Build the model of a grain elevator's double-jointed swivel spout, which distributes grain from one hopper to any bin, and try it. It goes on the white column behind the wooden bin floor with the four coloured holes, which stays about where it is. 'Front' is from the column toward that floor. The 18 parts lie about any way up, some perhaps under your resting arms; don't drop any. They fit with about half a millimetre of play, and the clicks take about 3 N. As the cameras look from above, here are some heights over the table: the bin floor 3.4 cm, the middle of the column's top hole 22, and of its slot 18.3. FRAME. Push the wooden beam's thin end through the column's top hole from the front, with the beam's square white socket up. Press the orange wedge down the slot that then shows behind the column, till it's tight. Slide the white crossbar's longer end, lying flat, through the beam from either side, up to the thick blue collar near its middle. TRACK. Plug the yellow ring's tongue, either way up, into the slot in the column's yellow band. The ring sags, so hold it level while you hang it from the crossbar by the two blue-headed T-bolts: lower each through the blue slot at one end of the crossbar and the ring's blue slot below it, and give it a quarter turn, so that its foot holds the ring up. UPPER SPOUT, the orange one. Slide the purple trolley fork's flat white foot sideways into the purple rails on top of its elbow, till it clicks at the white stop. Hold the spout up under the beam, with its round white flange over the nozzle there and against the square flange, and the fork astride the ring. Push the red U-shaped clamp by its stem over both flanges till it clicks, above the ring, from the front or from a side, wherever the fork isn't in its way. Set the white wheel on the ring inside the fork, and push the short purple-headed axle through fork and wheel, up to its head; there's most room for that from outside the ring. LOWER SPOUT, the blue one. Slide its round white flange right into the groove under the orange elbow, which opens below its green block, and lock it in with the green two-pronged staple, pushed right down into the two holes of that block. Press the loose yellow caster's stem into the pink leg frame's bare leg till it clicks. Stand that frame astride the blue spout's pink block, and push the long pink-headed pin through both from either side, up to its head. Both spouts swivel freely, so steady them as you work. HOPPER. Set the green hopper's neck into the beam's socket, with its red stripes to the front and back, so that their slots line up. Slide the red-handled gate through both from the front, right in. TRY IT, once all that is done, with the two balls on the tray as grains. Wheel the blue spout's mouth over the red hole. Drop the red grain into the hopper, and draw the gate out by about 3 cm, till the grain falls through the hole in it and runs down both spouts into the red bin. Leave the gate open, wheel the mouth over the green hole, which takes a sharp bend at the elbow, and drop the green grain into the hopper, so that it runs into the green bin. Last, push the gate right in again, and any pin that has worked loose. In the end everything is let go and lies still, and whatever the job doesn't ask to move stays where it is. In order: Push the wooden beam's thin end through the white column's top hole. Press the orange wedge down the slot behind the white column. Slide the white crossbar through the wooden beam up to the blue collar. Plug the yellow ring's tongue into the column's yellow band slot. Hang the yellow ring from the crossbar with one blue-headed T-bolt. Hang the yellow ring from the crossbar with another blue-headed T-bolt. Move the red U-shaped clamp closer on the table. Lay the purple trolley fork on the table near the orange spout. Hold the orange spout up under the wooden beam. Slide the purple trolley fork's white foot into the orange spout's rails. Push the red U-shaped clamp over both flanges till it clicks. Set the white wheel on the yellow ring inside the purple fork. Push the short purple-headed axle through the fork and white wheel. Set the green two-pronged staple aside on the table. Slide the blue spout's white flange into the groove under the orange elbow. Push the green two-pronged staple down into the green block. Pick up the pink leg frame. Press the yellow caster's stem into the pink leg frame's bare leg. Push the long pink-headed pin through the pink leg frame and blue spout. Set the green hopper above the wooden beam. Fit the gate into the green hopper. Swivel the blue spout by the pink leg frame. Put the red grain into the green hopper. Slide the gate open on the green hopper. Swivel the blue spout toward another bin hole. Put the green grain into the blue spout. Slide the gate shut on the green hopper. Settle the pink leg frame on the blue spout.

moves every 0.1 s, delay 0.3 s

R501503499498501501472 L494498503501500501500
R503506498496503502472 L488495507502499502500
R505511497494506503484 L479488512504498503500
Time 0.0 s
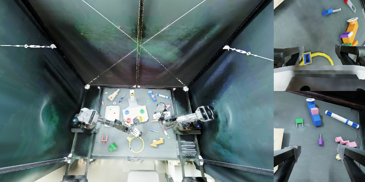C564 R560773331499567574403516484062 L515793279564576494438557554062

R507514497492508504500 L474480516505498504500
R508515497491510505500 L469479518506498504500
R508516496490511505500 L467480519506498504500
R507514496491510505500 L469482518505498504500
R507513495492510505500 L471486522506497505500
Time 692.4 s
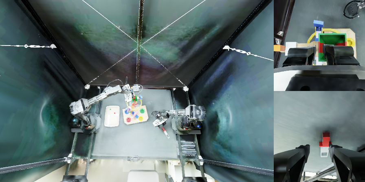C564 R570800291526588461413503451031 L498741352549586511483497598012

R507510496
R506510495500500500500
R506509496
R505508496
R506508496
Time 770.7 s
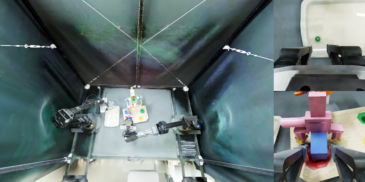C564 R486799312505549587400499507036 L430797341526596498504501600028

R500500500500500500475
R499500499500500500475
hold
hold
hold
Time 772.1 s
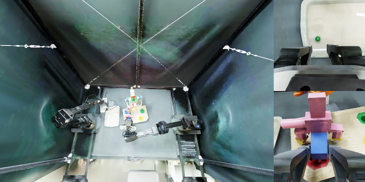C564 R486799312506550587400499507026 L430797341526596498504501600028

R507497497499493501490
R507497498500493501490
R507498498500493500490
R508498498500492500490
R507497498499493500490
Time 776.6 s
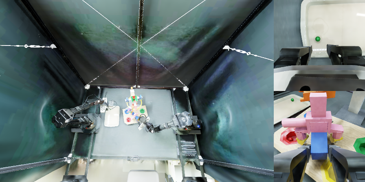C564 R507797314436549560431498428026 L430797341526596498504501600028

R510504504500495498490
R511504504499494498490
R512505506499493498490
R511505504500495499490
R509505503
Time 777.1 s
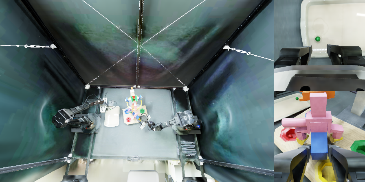C564 R509797316431549553438498421026 L430797341526596498504501600028

R508505502
R508505502
R507505502
R507505501
R506505502
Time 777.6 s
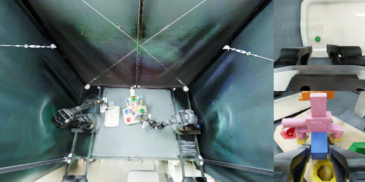C564 R510797317427548549444498417026 L430797341526596498504501600028

R505505501
R504504501
R503504501
R503504500
R502503501
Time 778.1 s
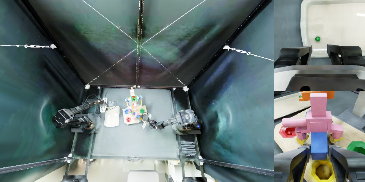C564 R511797317427549549444499417026 L430797341526596498504501600028

R501503501
R501503500
R501502500
R501502501
hold
R501502501
hold
R502501502500497499490
R504502504500494499490
R505501504500492499490
R503499503501494500490
R502499503501494500490
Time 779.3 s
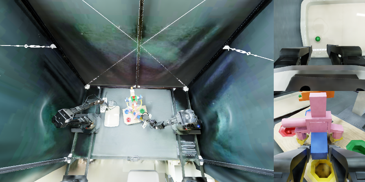C564 R512798317427549548445498417026 L430797341526596498504501600028

R503499504501493500490
R504499505501491500490
R502498504501493500490
R502498504502494500490
R502498504502493500490
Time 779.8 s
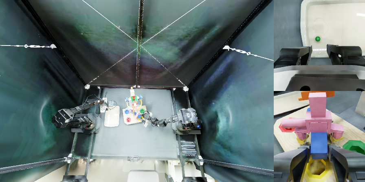C564 R514798319423550540453498412026 L430797341526596498504501600028

R503498505502491500490
R501498504502493500490
R501497505502493500490
R501497505502492500490
R502498506502491500490
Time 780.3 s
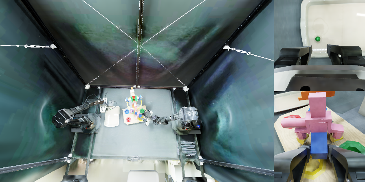C564 R516799320420550532462498408026 L430797341526596498504501600028

R501497505502494500490
R501497505502493500490
R502497505502492501490
R502498507503491500490
R501498504502494500490
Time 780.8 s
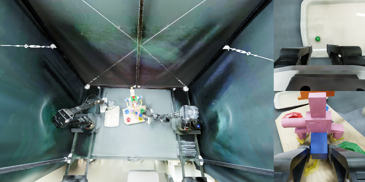C564 R517799322417551523471497404026 L430797341526596498504501600028

R500496505502493501490
R501497505502492501490
R502497507503491501490
R500497505503494501490
R500497505503493501490
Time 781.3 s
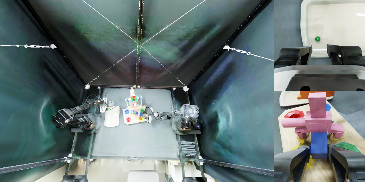C564 R519799324415551516480497402026 L430797341526596498504501600028

R500497506502492501490
R500496506502490501490
R498496505502493501490
R496496506503493501490
R496497506502492502490
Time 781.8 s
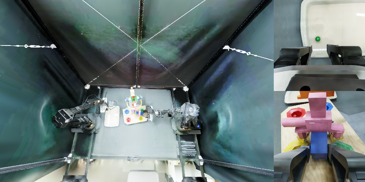C564 R521799326414551506491497400026 L430797341526596498504501600028

R496497508503490502490
R496497509503490502490
R496496508503490501490
R496496508502490502490
R496497508502489502490
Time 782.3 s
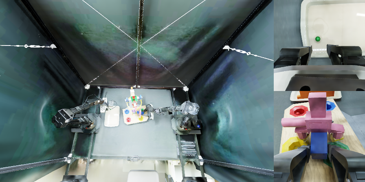C564 R522799328414551498500497400026 L430797341526596498504501600028

R496497508503489502490
R495497508503490501490
R495497508503490501490
R496497508502489502490
R496497508502489502490
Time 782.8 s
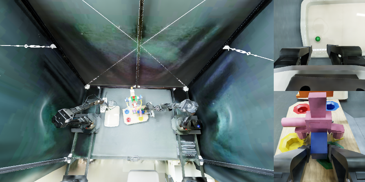C564 R523799331415551487513497401026 L430797341526596498504501600028

R496497507503489502490
R495497508503490502490
R495497506503492502490
R495497505502493502490
R495496505502493502490
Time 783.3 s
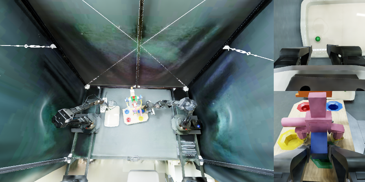C564 R523799334417551476526497403026 L430797341526596498504501600028

R495497504502494502490
R495496503503496502490
R495497502503497502490
R495496502502498502490
R495497502502498502490
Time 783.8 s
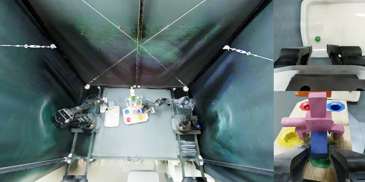C564 R523799335419551470533496406026 L430797341526596498504501600028

R495497502502498502490
R496497502502499502490
R497496501
R498497500
R498498500
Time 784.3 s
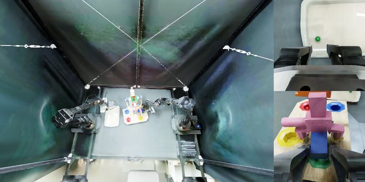C564 R523799335419551470534497406026 L430797341526596498504501600028

R498498501
R499499500
hold
hold
hold
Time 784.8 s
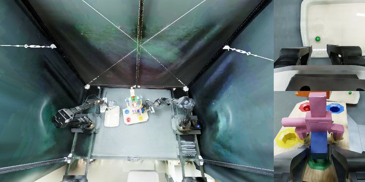C564 R522798336419550470534498406026 L430797341526596498504501600028

hold
R500499500500500500514
R500500500500500500512
R500501500500500500510
R501502500
R502503499
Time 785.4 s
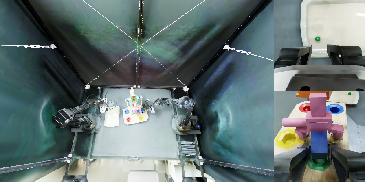C564 R522798336418549470534499406031 L430797341526596498504501600028

R501503499
R501503499
R501503499
R501502499
R501502500
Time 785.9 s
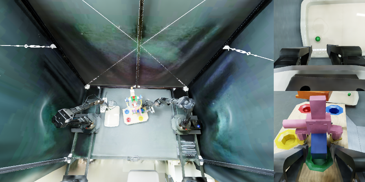C564 R522798336418549470534499406036 L430797341526596498504501600028

hold
R501502499
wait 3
L502501501
L504502502501500500500
L505504502
L504506502
L503505499
L502503498
L501503497
L501503497
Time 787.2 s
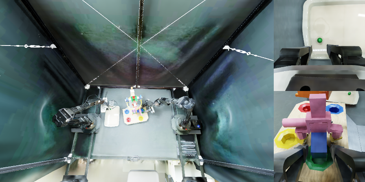C564 R522798336418549470534499406036 L431798342527596500503500600028

L500502497
L500502497
L500501498
hold
hold
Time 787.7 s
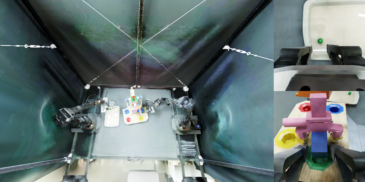C564 R522798336418550470534499406036 L431799342527596500504499600028

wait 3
L501503499
L502506500
L502507500
L502507500
L502508500
L502507500
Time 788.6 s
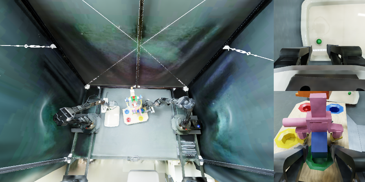C564 R522798336418550470534499406036 L432800341526597499504500600028

L502507500
L502508500
L502507500
L502507500
L502508499
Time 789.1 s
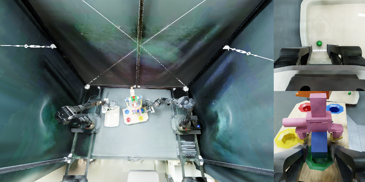C564 R522798336418550470534499406036 L433804342526597499503500600028

L502507499
L502506500
L501504500
L500504500
L500502500
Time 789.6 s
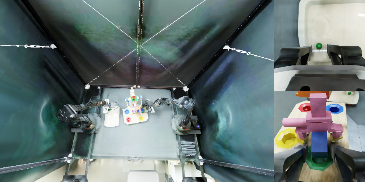C564 R522798336418550470534499406036 L434807341526597499503500600028

hold
hold
hold
hold
L500500500500500500471
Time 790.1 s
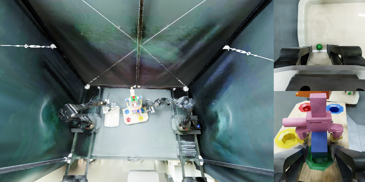C564 R522798336418550470534499406036 L434808341526597499503500600028

L500500500500499500471
L499500500500499501484
L500500500500500500488
L500500500500500500488
L500500500500500500488
hold
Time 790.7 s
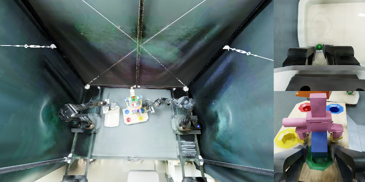C564 R522799336418550470534499406036 L434808341526597499503500600012

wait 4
R505497502 L500493500
R510495504 L500486500
R516490506 L504473502
R518485507500501500500 L511463507
R517486502501501497500 L519460510
R513487496502500496500 L524461511
R510489493502499496500 L524465512500501498490
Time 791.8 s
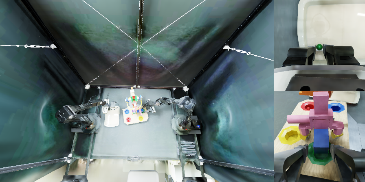C564 R525797336419550469535499406036 L433803341525597498503501600012

R510491491503499494500 L525464511
R510491490504500493500 L526463511
R510489488504500493500 L528463509
R507492490503499495500 L522472507
R509490493505501495500 L521471506
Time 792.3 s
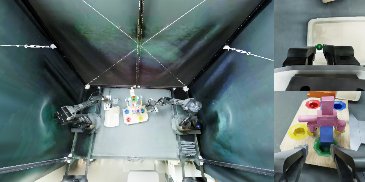C564 R531792334424557471535499406036 L443787344526597497503502600012

R512488492507502494500 L522466506500499500490
R514485491509503493500 L525461505
R510490493507502495500 L520469504
R509488497508503497500 L520469503
R509485499509506498500 L521465504501499499490
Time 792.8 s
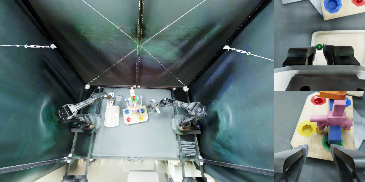C564 R536788331428565475534502406036 L451776346525597496503503600012

R510481499511507498500 L524459503
R506485499509504499500 L519468503
R499486503510504502500 L520469502501498499490
R492485505510506504500 L523466503501497499490
R487481506511507506500 L526461502502498499490
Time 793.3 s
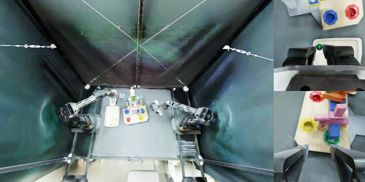C564 R540781329431571489528512405036 L458763346524597496503503600012

R490486504508505505500 L521469502
R486486505507505506500 L522470502502498499490
R481483507508506508500 L526467502502496499490
R476479507509506510500 L530463501502496498490
R482483506507504507500 L521472500502498498490
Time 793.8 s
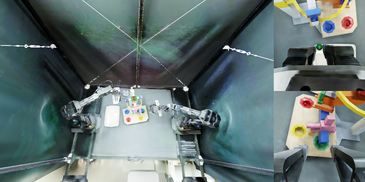C564 R537775330426568503521528406036 L467751346523597497499503600012

R476477508509507509500 L528471501502497498490
R466469510512510512500 L538466501502494498490
R465468507513511513500 L545470500503494497490
R469469505512511512500 L544478498503495497490
R475474505510511509500 L538483500502495497490
